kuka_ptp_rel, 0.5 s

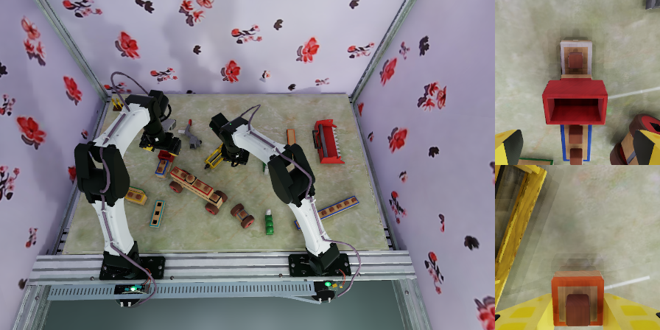R joints 38 132 110 -62 8 51, 384 -31 35, 16 -5 -99, -23 -97 1, 30. L joints -10 119 103 -75 -1 3, 393 237 92, -1 1 -100, -22 -98 -1, 78. Camera -121 -44 912, 48 -3 -88, -2 -100 2

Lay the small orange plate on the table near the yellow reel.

R: PTP_REL {A1 6.85, A2 -1.87, A3 -4.51, A4 0.16, A5 2.44, A6 14.10}
R: GRIP(0.0)
L: GRIP(77.8)
